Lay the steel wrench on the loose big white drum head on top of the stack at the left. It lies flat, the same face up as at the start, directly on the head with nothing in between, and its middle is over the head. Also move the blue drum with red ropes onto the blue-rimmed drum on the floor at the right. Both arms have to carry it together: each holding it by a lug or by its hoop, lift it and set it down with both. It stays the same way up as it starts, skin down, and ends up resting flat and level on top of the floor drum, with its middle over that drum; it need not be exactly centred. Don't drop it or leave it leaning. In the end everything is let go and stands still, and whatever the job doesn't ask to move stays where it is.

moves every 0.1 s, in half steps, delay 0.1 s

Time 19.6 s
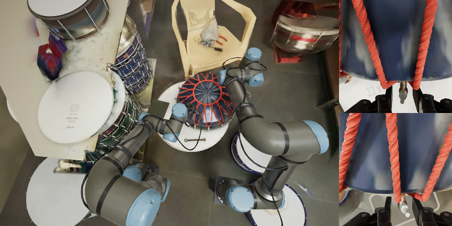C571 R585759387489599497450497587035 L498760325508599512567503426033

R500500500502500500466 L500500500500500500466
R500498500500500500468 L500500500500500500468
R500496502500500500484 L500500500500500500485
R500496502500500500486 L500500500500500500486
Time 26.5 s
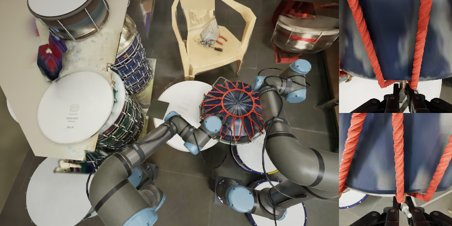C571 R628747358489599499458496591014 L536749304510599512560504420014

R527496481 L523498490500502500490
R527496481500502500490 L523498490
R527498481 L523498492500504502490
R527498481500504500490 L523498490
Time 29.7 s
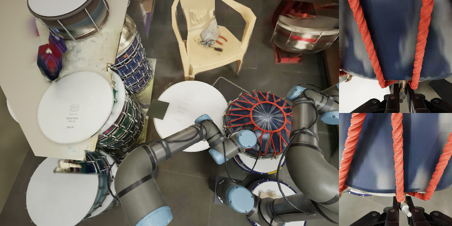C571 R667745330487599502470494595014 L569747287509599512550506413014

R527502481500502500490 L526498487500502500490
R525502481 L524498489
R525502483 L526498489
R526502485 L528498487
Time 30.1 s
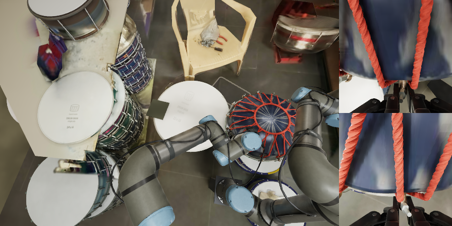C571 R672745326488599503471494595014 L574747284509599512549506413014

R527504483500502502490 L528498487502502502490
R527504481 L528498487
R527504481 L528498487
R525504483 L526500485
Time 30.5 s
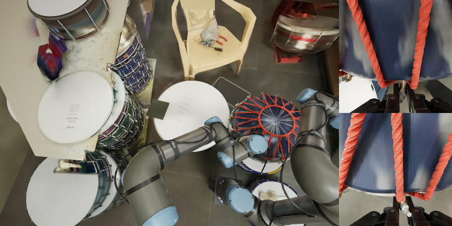C571 R677745323487599503472493596014 L578747282509599512548507413014

R525508483 L526502485
R526510485 L528504485
R528512485 L528506487
R528512485 L528506487
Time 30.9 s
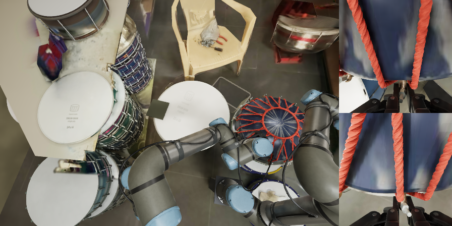C571 R682746320487599503471493596014 L583748279509599512548507413014

R527512483 L528506485
R526510485 L528506485
R524514485500500502490 L526510487
R524518487 L526512487
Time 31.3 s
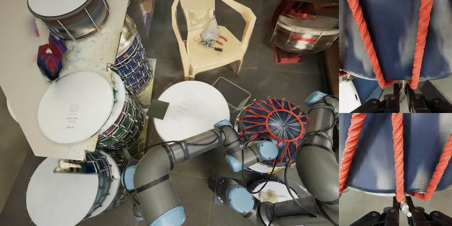C571 R687748317487599503472493596014 L588750276508599512548507413014

R524520485 L526516487
R524520487 L526514487
R524520487 L526516487502500502490
R522520488 L524514487
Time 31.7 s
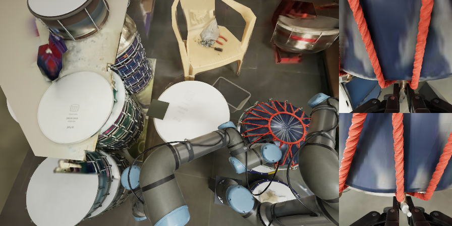C571 R690751315486599503472493596014 L592752274508599513548507413014

R520522488 L522516488
R518524489 L520520488
R519526491 L522522488
R520528488 L522522488
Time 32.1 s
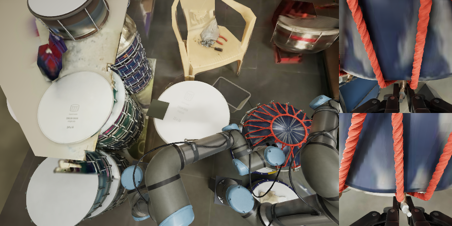C571 R695756312486599503472493596014 L596756272507599513548508413014

R518528489502500502490 L521522490
R518526489 L521520490
R517526491 L519522491
R515530491 L517524491
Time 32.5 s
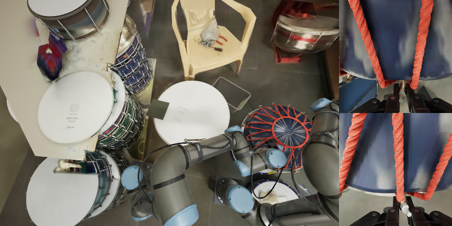C571 R698760310486599504472492596014 L599761270507599513548508413014

R515532493 L517526491
R515532493 L517526491
R515532491 L517526491
R515530491 L515526493
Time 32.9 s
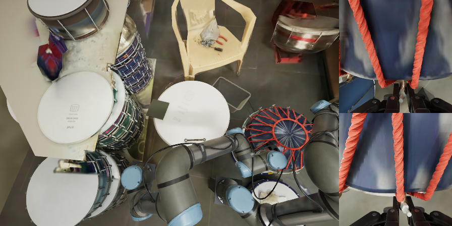C571 R700765309486599504472492596014 L602766268508599513548508413014

R513530492 L515526493
R511532494 L513528494
R511534494 L513530492
R511536492 L513530492
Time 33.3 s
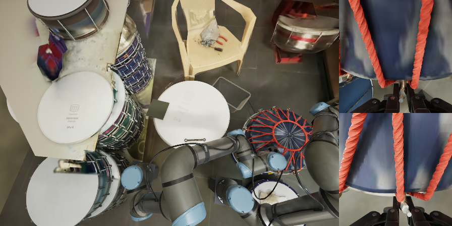C571 R702770308486599504472492596014 L603770267508599513548508413014

R511534492 L513530492
R511532492 L511528494500502502490
R509534494 L509528494
R507534495 L509530494
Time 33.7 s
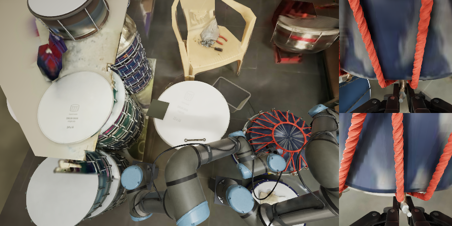C571 R704776306486599504472492596014 L606776266507599513547509412014

R507536495 L509532494
R507534495 L509532494
R507536495 L509530494
R507534495500500502490 L509530494
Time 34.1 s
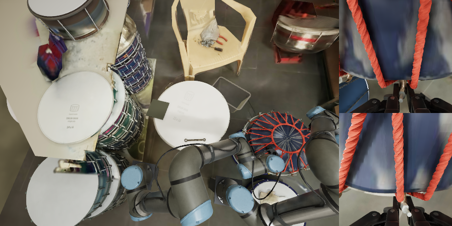C571 R706781306486599504472492596014 L607781265507599513547509412014

R507534495 L509530494
R506534497 L508530497
R506534499 L508530497
R506536497 L508532497
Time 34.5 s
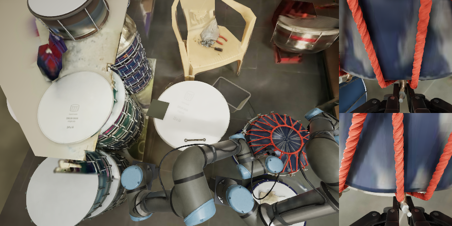C571 R707787305485599504472491596014 L608787264507599513547509412014

R506536497 L509532494
R506534497 L508530497
R504534497 L507530495
R504534497 L506532497
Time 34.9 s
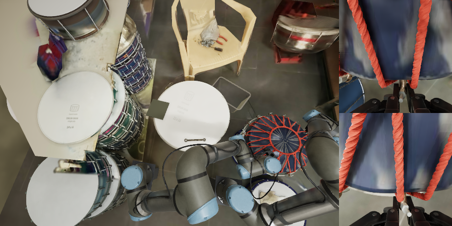C571 R708793304485599504472491596014 L609793264507599513547509412014

R504536497 L506534497
R503536495 L506534497
R503536495 L505532495
R504534497 L506532497
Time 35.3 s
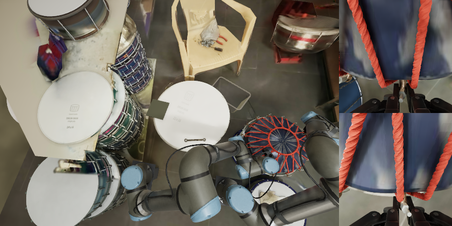C571 R709799304485599504472491596014 L610799263507599513547509412014

R502536498 L506532497
R504536497 L506532497
R502536498 L504532497
R502536498 L504532497
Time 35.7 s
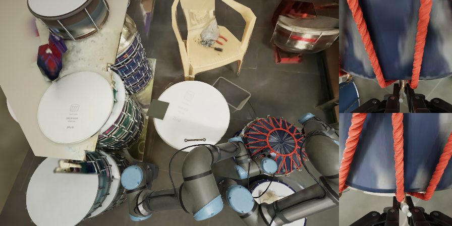C571 R709805303485599504472491596014 L610805263507599513547509412014

R502534500 L504532499
R504534499 L506532499
R502534500 L504532499
R502536500 L504532497
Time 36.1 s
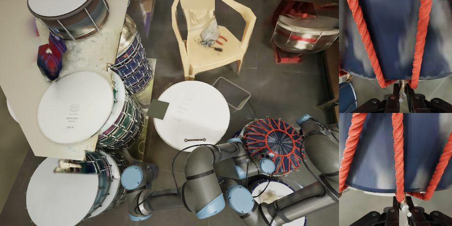C571 R710810303485599504472491596014 L611810263507599513547509412014

R500536498 L502532498
R502536500 L504534497
R502534500 L504534499
R502534500 L504532499
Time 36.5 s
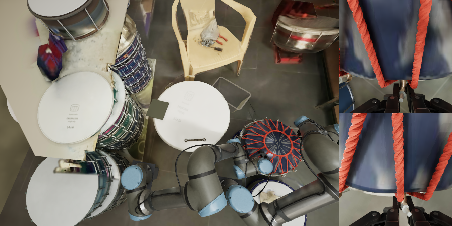C571 R710817303485599504472491596014 L611817262507599513547509412014

R500534498 L502532500
R500534500 L502532500
R500534500 L502532500
R500532500 L502530500
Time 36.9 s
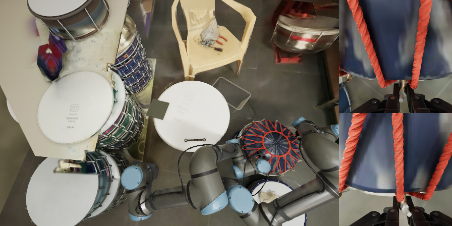C571 R710822303485599504472491596014 L611822262507599513547509412014

R500530500 L502526500
R500526500 L502524500
R500524500 L502522500
R500518500 L502516500
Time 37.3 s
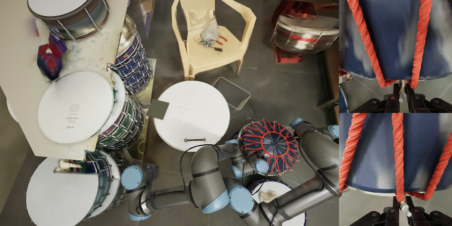C571 R710826303485599504472491596014 L611826262507599513547509412014

R498518500 L502514498
R498516500 L502514498
R500518500 L502516500
R500516500 L502514500
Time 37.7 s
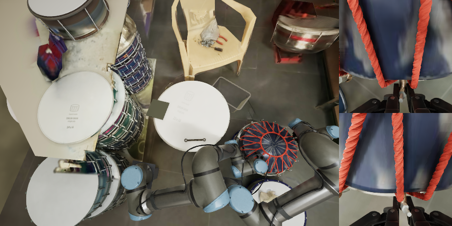C571 R710829303485599504472491596014 L611829262507599513547509412014

R498516500 L500512500
R498514500 L500510500
R500512500 L500510500
R500510500 L502510500
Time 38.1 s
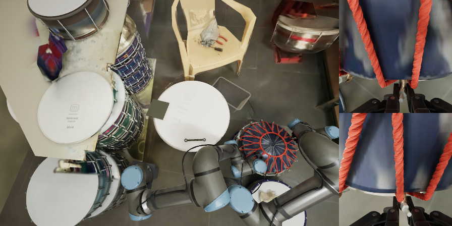C571 R710831303485599504472491596014 L611831262507599513547509412014

R500510500 L502510500
R498510500 L500508500
R498510500 L500508500
R498508500 L500506500
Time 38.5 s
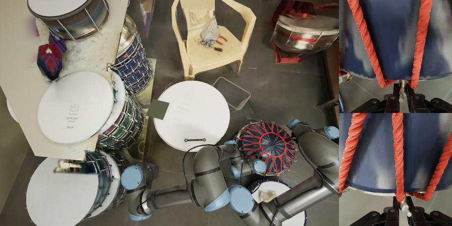C571 R710832303485599504472491596014 L611832262507599513547509412014

R498508500 L500506500
R498508500 L502506500
R498510500 L502506500
R500510502 L502506500
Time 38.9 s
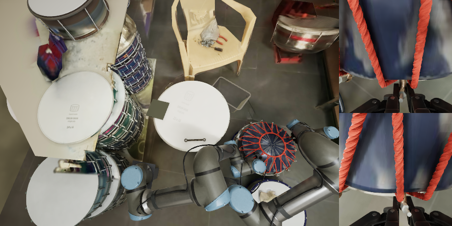C571 R710833303485599504472491596014 L612833262507599513547509412014

R498510500 L500506500
R498508500 L500508500
R498508500 L500508500
R498510498 L500508500
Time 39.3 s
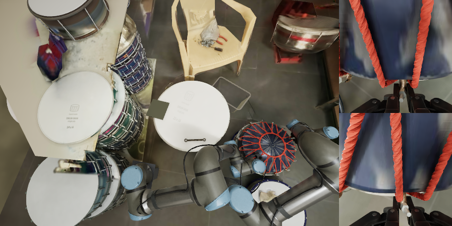C571 R711834303485599505472491596014 L612834262507599513547509412014

R498508498 L500506500
R498506498 L500506500
R498504498
R498504498
R496504499
R498504498
R498502500
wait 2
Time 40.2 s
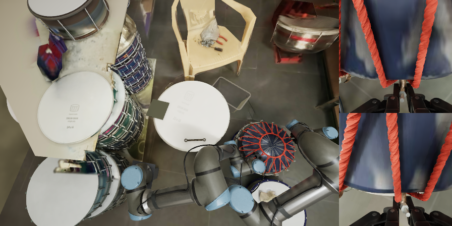C571 R711835303485599505472491596014 L612835262507599513547509412014

hold
R498500498500500500520 L500502500500500500520
R498500498500500500520 L500502500500500500520
R498500498500500500520 L500502500500500500520
R500500502500500500510 L498502498500500500510
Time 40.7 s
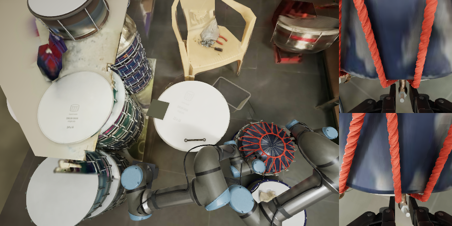C571 R710835303485599504472491596034 L612835262507599513547509412034

hold
hold
hold
hold
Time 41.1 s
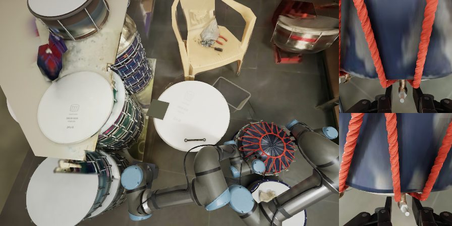C571 R710835303485599504472491596034 L611835262507599513547509412034

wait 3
R498488498 L500486500
R498476498 L500474500
R500466500 L502464502
R503462504 L504462501
R502462502 L502462502
R502464502 L502464502
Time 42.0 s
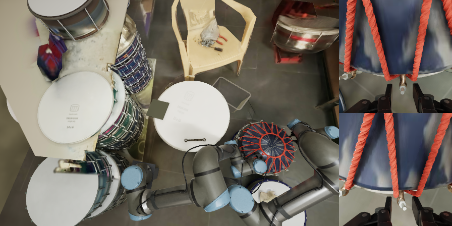C571 R710829303485599504472491596034 L611828262507599513547509412034

R502464500 L502464502
R502464500 L502464502
R502462500 L502462502
R502462502 L502464502
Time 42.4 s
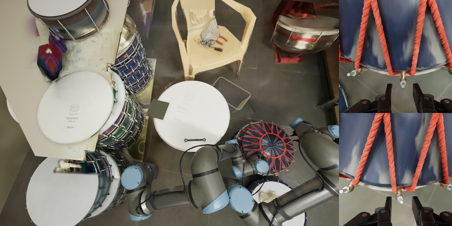C571 R710824303485599504472491596034 L611823262507599513547509412034

R502462500 L502464502
R502464500 L500466500
R502478500 L502476502
R502488500 L502488502
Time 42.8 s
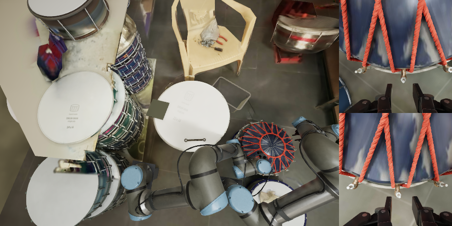C571 R710818303485599504472491596034 L611818262507599513547509412034

R502496500 L502494502
R502496500 L502494502
R502496500 L502496502
R502496500
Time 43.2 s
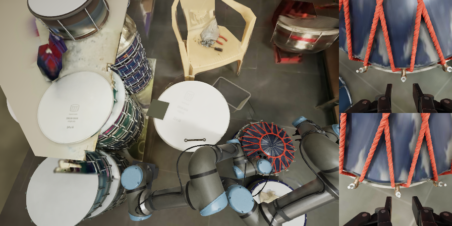C571 R710818303485599504472491596034 L611818262507599513547509412034

hold
hold
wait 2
L499490508
L491464528500502502500
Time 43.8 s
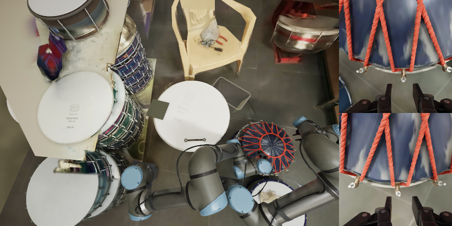C571 R710818303485599504472491596034 L611816263507599514547509412034

L476424555499506504500
L456386583497512505500
L438354605495516505500
L414332617493518505500
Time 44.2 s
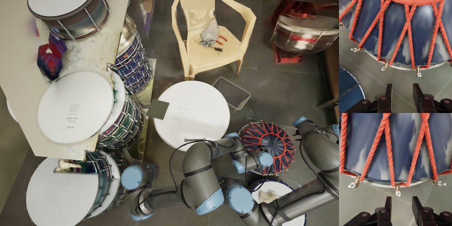C571 R710818303485599504472491596034 L605799276505599512541508409034

L390314620493520505500
L362306615493522505500
L342304602492524503500
L322312585491526504500
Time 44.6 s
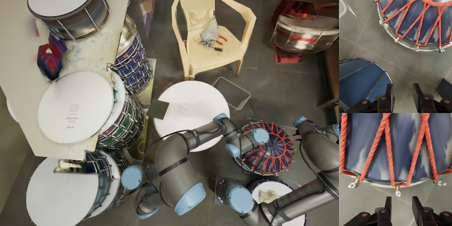C571 R710818303485599504472491596034 L578759299503600506527505404034

L312324563490526502500
L308342539490524502500
L312360516492522499500
L324384496491522498500
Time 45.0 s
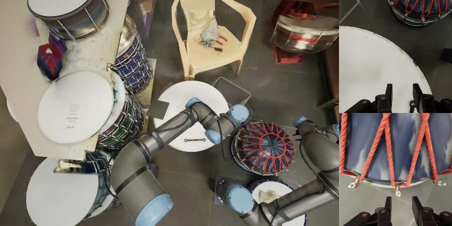C571 R710818303485599504472491596034 L543731306503600500511499401034

L342406480493522497500
L365428472495518497500
L393448471495514497500
L422464474495510497500
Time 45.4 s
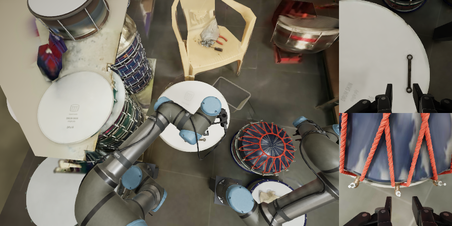C571 R710818303485599504472491596034 L521718302505600497501496400034

L454482482498506498500
L480494489
L495502497
hold
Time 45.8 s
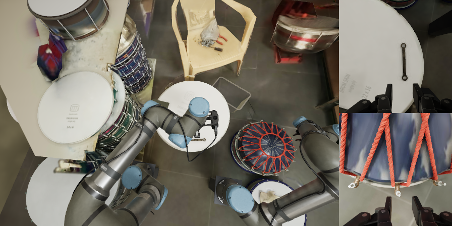C571 R710818303485599504472491596034 L515715299506600496499496400034

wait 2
L502522502
L504574501
L505638495498498500500
L501682482498496500500
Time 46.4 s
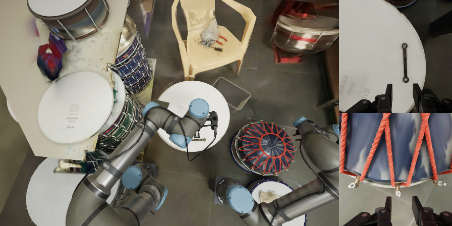C571 R710818303485599504472491596034 L516732299506600495499495400034

L492688467
L484662458500496500500
L483608464
L492548481
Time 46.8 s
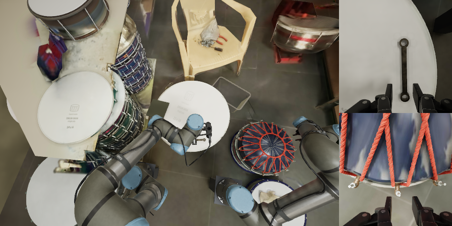C571 R710818303485599504472491596034 L513757294506600495502495400034

L499512494
hold
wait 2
L506510501
L512520500
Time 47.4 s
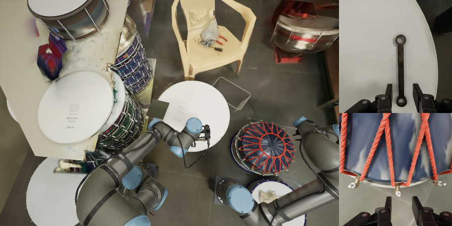C571 R710818303485599504472491596034 L513759293506600495502495400034

L516528499
L516530497
L516530497
L514528497
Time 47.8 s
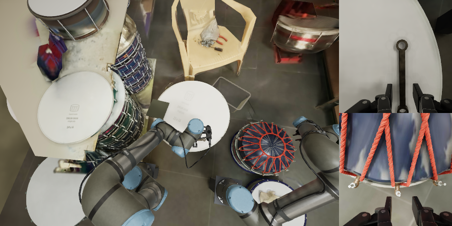C571 R710818303485599504472491596034 L516764293506600495502495400034

L509518496
L504514497
L502514498
L500514498
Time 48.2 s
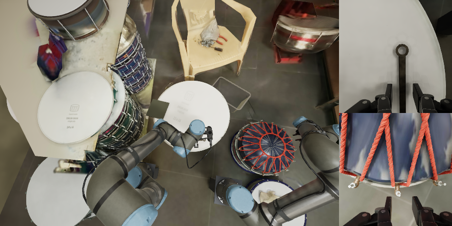C571 R710818303485599504472491596034 L518768293506600495502495400034

L500512498
L500508498
L500508500
L500506500
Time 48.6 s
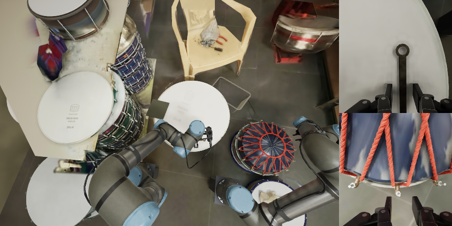C571 R710818303485599504472491596034 L518769293506600495502495400034

L500504498
hold
hold
L500500500500500500466
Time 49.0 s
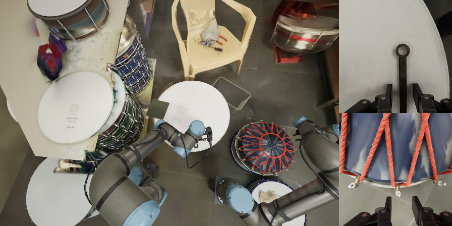C571 R710818303485599504472491596034 L518769293506600495502495400033

L500500500500500500466
L500500500500500500468
L500500500500500500485
L500500500500500500486
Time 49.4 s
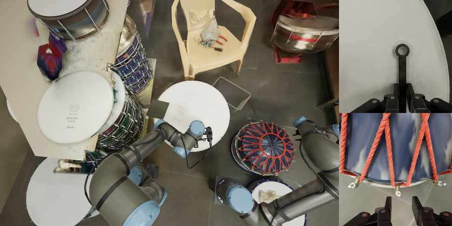C571 R710818303485599504472491596034 L517769292505600495502495400014

L500500500500500500486
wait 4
L500496500
L500490500
L500480500
L501470504
L501464504
L499464504
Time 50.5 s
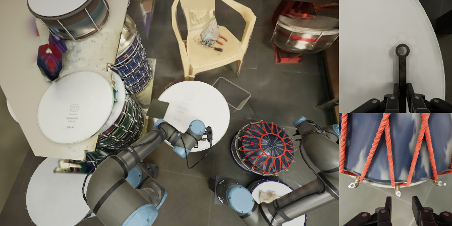C571 R710818303485599504472491596034 L517765292505600495502495400014

L499466504
L499478504
L501490504
L501498504
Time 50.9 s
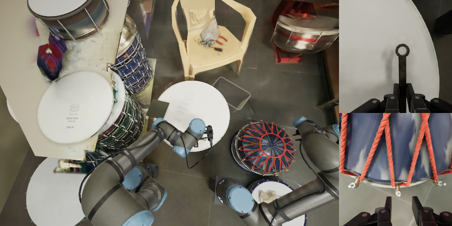C571 R710818303485599504472491596034 L517761292505600495502495400014

L501498504
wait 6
L499494508
L496478531
L486456566502504500490
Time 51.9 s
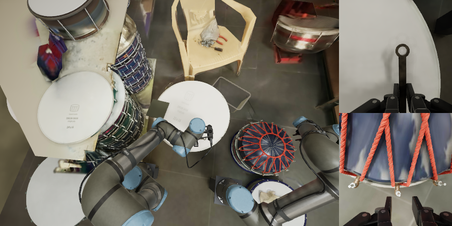C571 R710818303485599504472491596034 L517759296506600495501495400014

L472428603
L455404630502506500490
L434378650502508500490
L405356660504510501490
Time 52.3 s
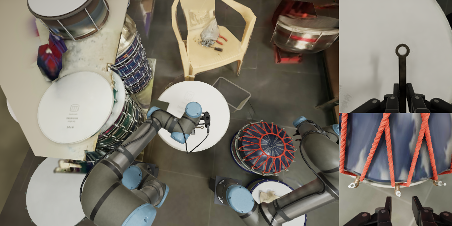C571 R710818303485599504472491596034 L510744317506600496498496400014

L376336657504510501490
L346318646504510501490
L321306624504510501490
L302296595504510501490
